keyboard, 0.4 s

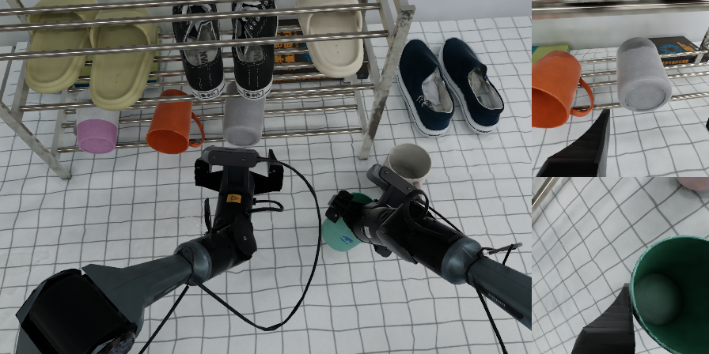R 152 753 307, -14 90 42, 81 35 -47, 79. L -50 701 416, 4 38 92, 100 4 -6, 99. Camera 837, -1 88 47, 100 1 0

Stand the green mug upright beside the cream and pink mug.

R> d1 f11 w62 i13 q20 l19 x41
